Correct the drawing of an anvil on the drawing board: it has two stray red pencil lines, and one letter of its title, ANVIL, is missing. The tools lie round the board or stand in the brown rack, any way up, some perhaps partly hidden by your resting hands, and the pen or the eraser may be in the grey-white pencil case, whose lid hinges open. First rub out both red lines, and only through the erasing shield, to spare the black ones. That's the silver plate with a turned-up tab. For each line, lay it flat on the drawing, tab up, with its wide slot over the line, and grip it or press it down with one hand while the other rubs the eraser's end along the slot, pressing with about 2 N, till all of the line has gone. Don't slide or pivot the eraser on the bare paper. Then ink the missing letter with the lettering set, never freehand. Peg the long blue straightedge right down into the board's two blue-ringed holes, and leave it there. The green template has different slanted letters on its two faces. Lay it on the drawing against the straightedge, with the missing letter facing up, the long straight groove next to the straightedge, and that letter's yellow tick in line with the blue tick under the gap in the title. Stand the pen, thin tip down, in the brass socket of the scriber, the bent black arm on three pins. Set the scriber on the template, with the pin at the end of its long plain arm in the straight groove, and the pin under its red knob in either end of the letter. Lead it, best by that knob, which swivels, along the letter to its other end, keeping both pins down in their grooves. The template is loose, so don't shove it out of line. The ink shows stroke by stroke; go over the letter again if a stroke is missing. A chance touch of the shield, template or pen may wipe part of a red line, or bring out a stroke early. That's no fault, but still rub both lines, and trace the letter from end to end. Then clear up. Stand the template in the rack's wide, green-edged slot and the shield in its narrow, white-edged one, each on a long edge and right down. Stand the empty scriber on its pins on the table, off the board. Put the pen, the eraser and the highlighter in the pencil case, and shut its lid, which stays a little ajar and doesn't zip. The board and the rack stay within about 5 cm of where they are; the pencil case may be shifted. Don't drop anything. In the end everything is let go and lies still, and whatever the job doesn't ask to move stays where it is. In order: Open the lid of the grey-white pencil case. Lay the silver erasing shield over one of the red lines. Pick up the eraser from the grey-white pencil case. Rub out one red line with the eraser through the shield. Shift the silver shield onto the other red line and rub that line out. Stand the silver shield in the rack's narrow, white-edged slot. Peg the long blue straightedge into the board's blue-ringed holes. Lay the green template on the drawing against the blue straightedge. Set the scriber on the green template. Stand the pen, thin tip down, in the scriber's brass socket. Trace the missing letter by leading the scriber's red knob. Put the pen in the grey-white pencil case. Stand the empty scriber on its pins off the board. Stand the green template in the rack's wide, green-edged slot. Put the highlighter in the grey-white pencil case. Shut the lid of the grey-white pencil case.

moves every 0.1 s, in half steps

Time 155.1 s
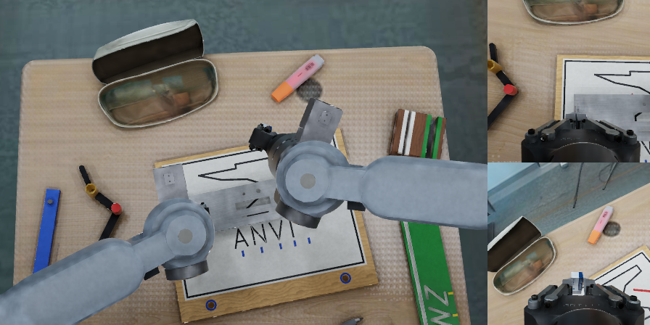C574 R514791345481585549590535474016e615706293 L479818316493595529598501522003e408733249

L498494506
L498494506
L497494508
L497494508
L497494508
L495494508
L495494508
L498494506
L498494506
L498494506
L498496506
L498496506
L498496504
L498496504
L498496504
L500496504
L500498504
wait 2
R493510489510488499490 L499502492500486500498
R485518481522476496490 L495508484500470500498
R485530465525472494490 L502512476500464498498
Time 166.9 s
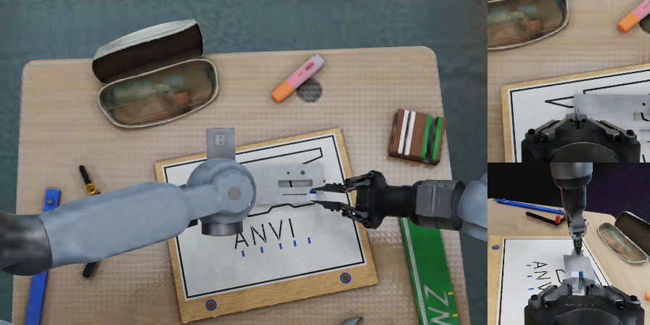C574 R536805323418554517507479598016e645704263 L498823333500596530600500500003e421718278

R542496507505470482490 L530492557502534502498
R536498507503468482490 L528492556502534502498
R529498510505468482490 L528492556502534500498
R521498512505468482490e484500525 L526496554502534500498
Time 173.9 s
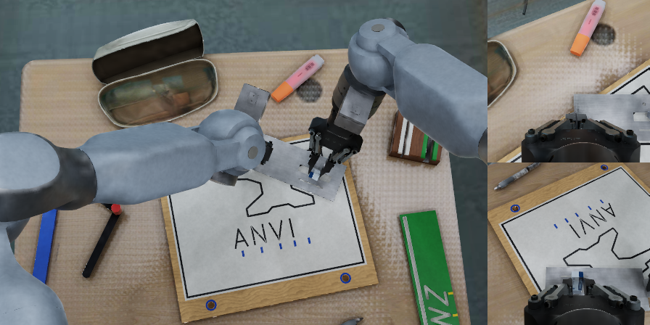C574 R538822336475590464408490539016e599706300 L509827351511595528593501462003e437701295

R524504480 L502502494
R527504482 L500502496
R513504493 L500502496
R494504504e490516497 L500502496
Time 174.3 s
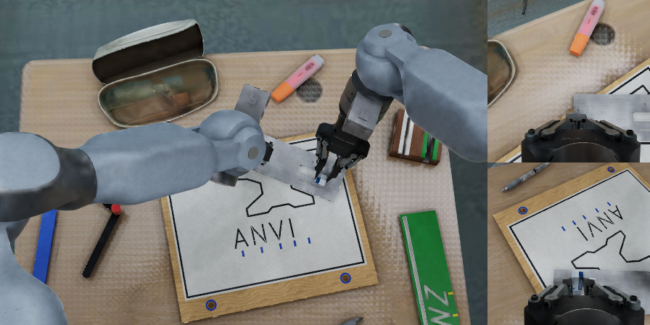C574 R540822334476590463408491538016e602705299 L509827350511595528592501462003e437701295

R483504511e480518500 L500502496
R477504514 L500502496
R473504514
R471504510
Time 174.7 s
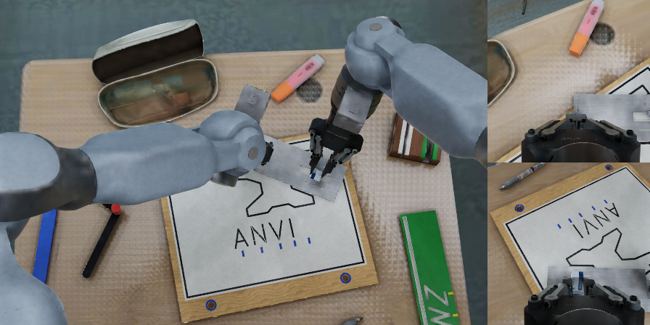C574 R538822336478590463407493537016e598707300 L509827350511595528592501462003e437701295

R484486501496502494490
R494470494493504485490
R527460486495500488490
R548460482
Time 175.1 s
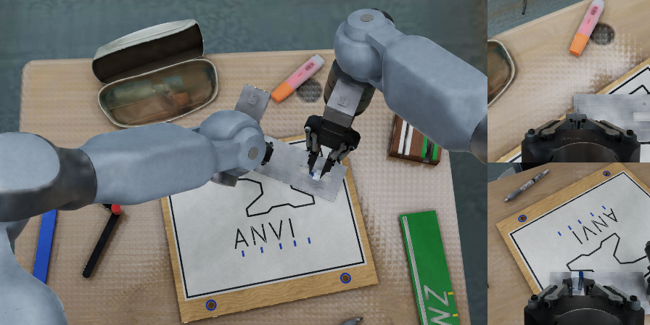C574 R539817334483590460408500539016e598704301 L509827350511595528592501462003e437701295

R539478483
R509492493
R492498495
hold
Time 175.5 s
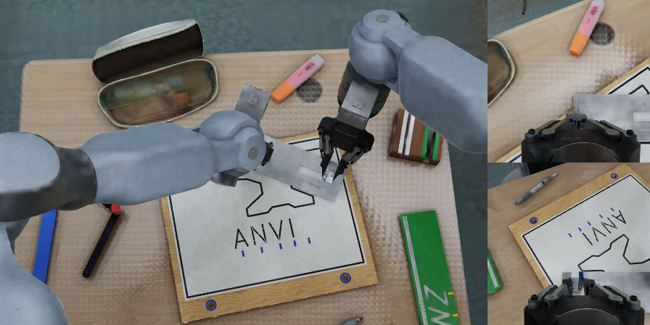C574 R543815333483590460408500539016e603702300 L509827350511595528592501462003e437701295

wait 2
L500502498500500500518
L500502498500500500518
L500498504500500498514
L503494508502500498505
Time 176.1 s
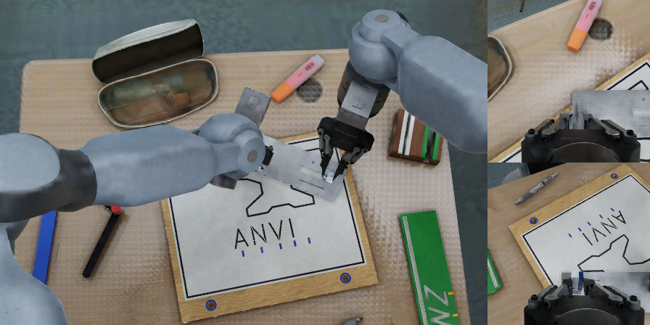C574 R543815333484590460408500539016e603702300 L509828349511596527592500461018e437701295

L499494510
L499494510
L499494510
L501494510
L498472504
L496450500
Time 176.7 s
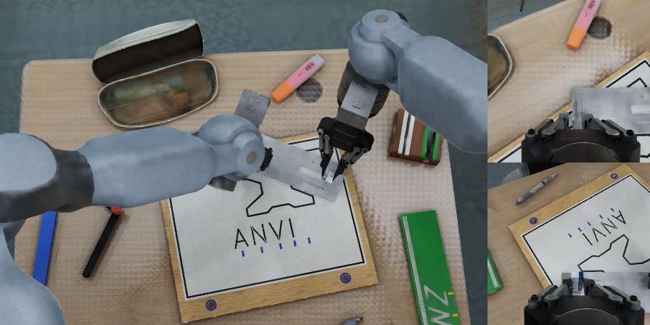C574 R543815333484590460408500539016e603702300 L509826347511596527592500461019e435700295

L496436502
L502432504
L502456506
L503478510
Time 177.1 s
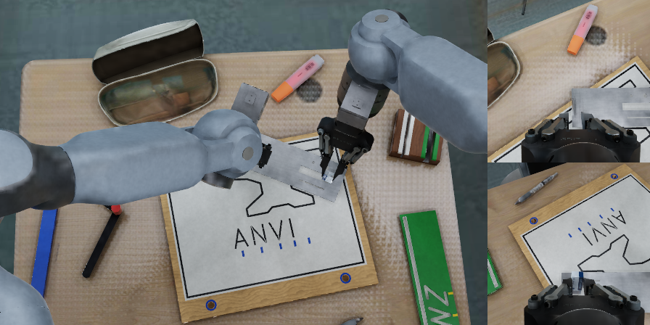C574 R543815333484590460408500539016e603702300 L509818346511596527592500461019e431695294

L501492510
L499492514
L499492514
L499492514
L499492514
L499492514
L499492512
